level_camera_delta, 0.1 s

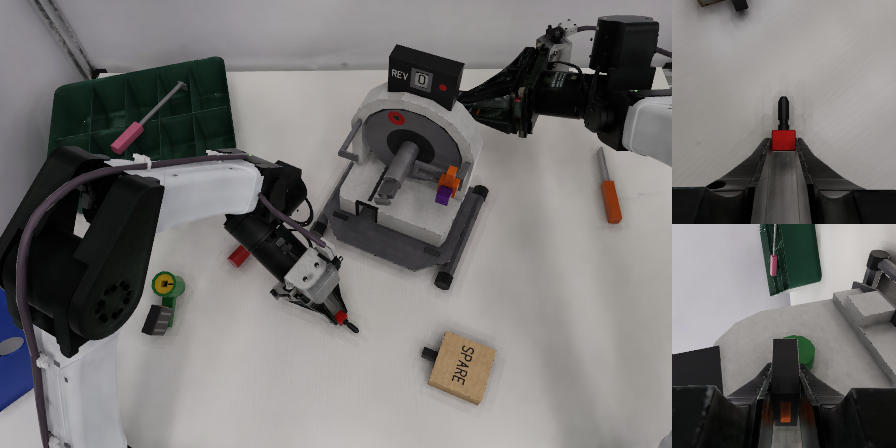R 149 523 487, -86 26 43, 23 97 -11, 16. L -35 670 243, 68 49 -55, -65 5 -76, 15. Camera 703, -5 86 50, 100 5 0

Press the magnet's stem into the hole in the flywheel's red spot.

R500500500500500500488 L501458512511481501485
